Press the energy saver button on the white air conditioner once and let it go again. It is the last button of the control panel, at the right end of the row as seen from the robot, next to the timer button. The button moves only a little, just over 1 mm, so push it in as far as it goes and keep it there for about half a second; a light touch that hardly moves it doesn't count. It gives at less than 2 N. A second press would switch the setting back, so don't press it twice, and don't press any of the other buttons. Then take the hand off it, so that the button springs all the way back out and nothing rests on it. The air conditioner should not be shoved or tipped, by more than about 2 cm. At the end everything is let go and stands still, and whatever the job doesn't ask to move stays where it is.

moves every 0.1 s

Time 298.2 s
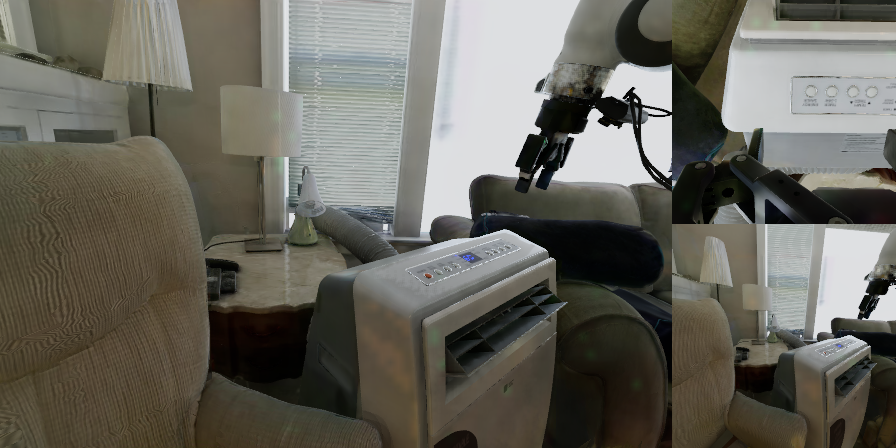C515 R595522404489598516420501440087e671396323

R499498496
R499500498
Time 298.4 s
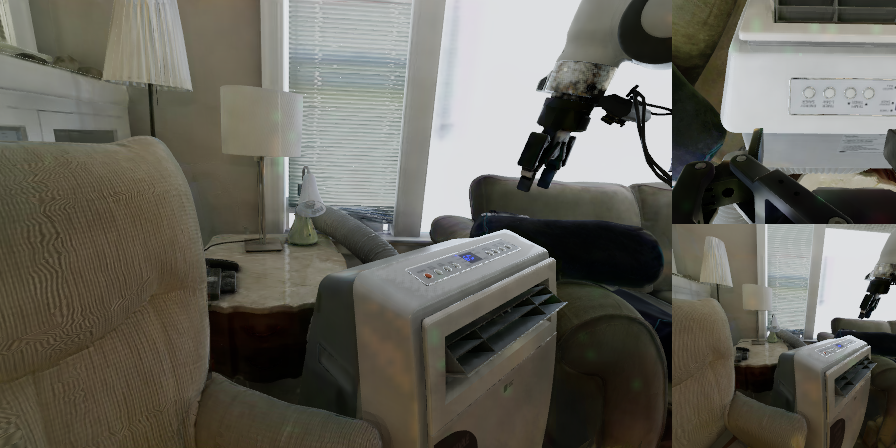C515 R595521404488598516421500439087e672396322

hold
hold
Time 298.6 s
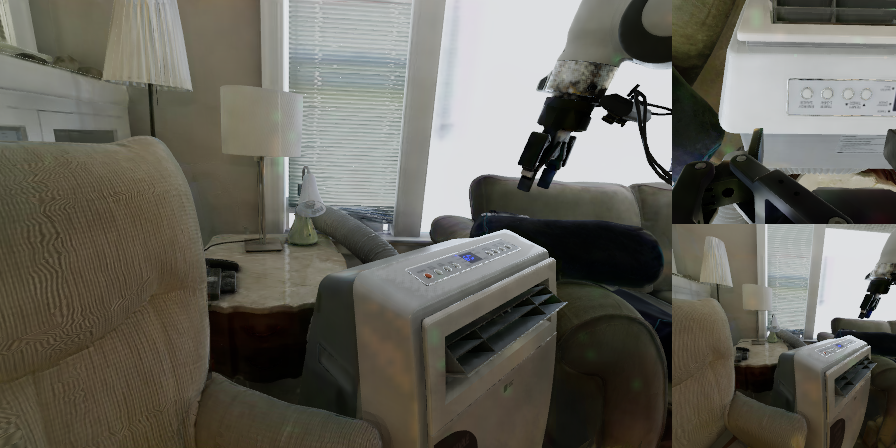C515 R595521403488598516421500439087e672396322

hold
hold
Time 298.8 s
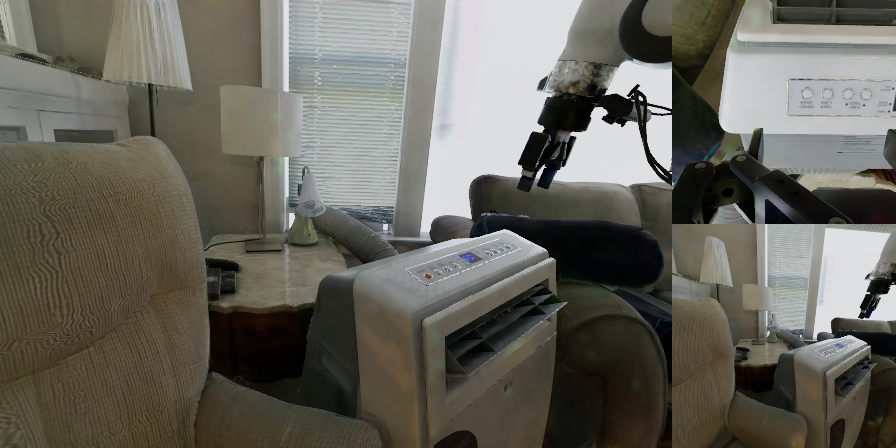C515 R595521403488598516421500439087e672396322

hold
hold
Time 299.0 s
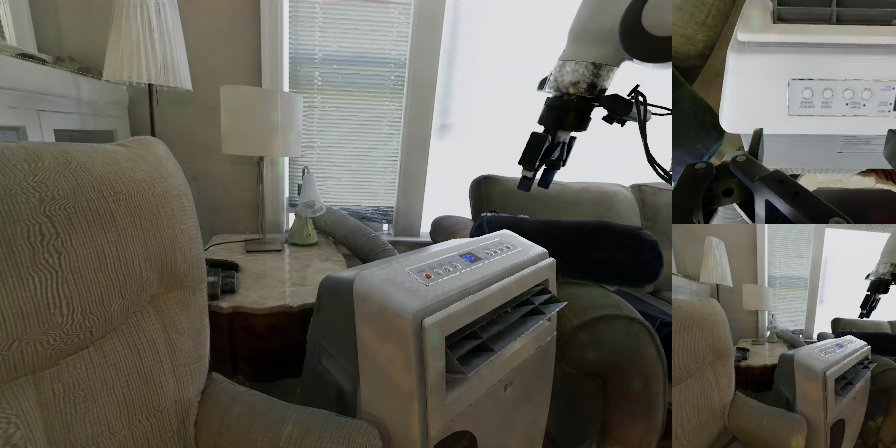C515 R595521403488598515421500439087e672396322

hold
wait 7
R498500501
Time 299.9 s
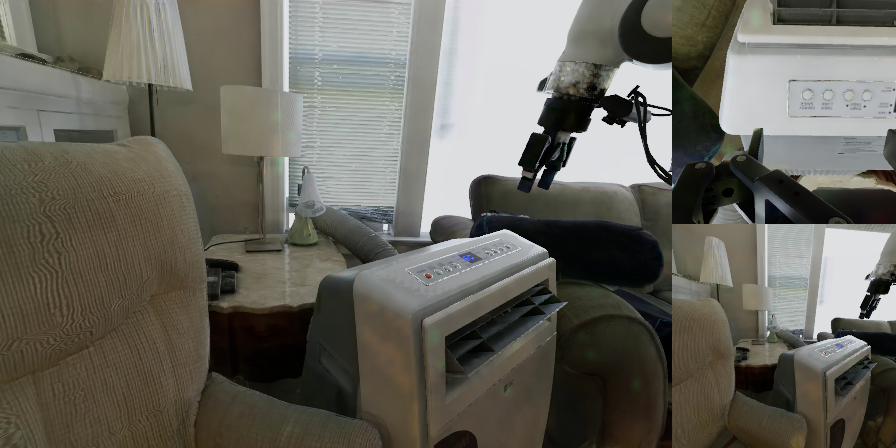C515 R595521403488598515421500439087e672396322

R498499501
R498499501
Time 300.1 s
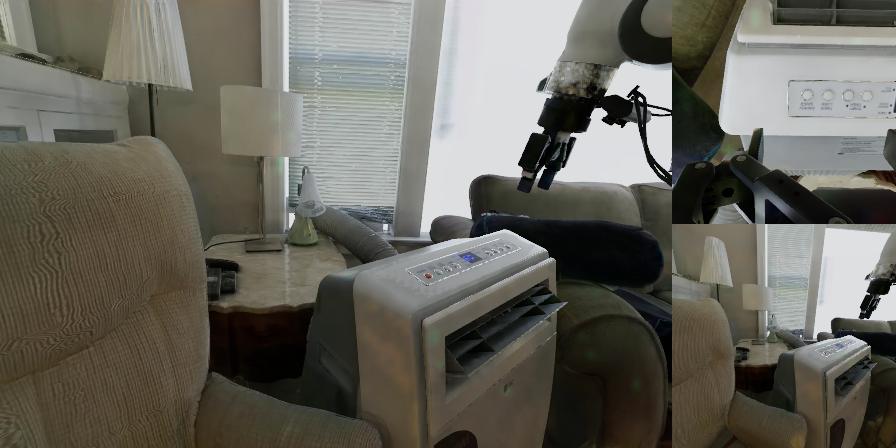C515 R595521403488598515421500439087e672396322

R498499501
hold
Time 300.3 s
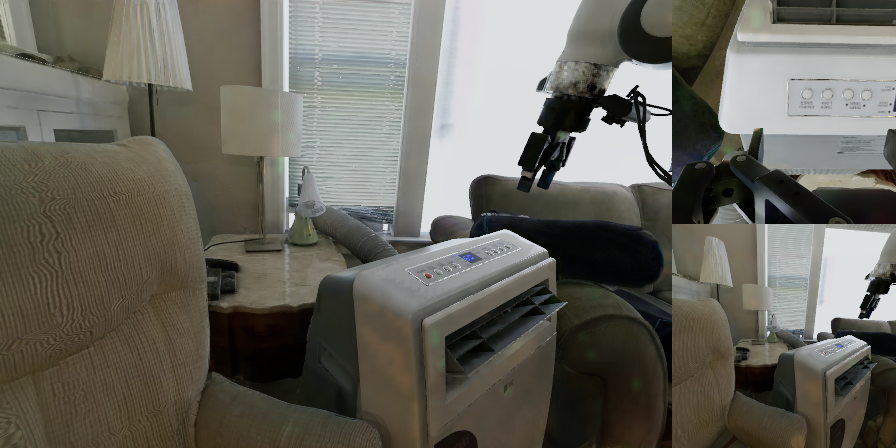C515 R595521403488598515421500439087e672396322

hold
hold
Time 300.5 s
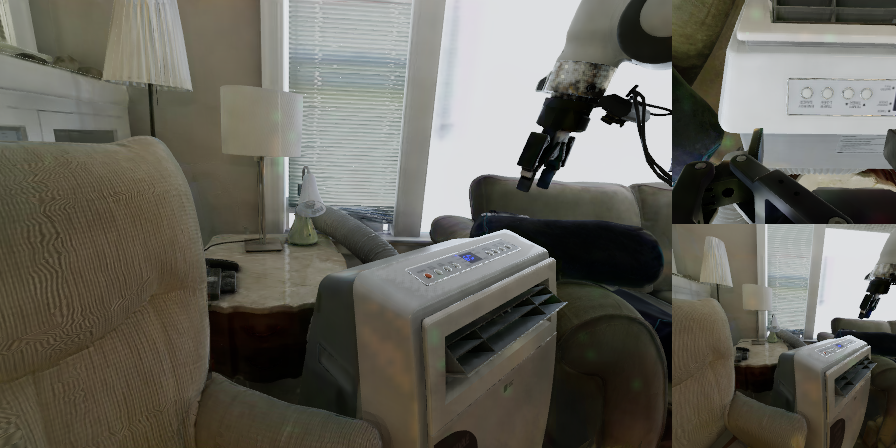C515 R595521404488598515421500439087e672396322

hold
hold
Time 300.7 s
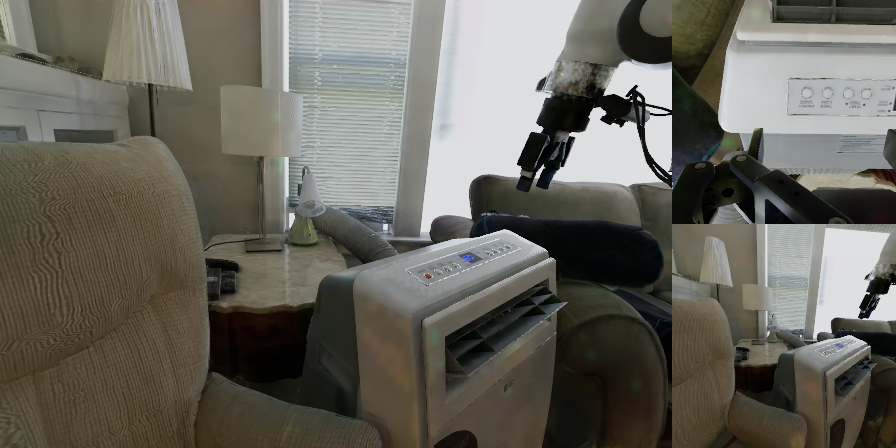C515 R595521404488598515421500439087e672396322

hold
hold
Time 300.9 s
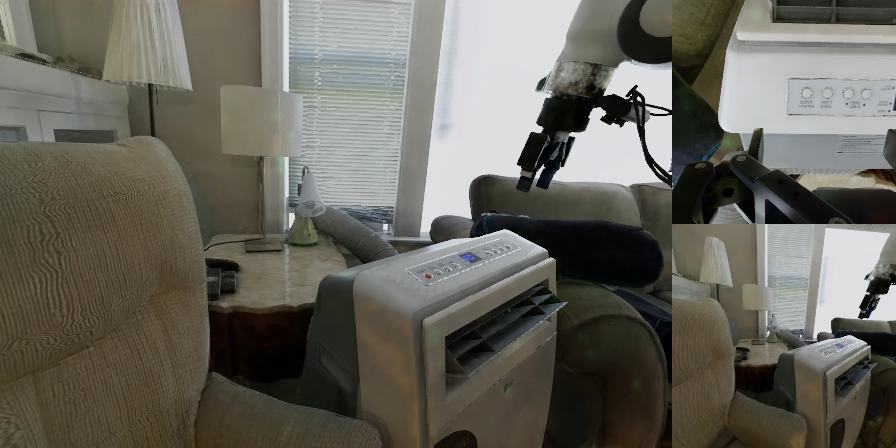C515 R595521404488598515421500439087e672396322

done
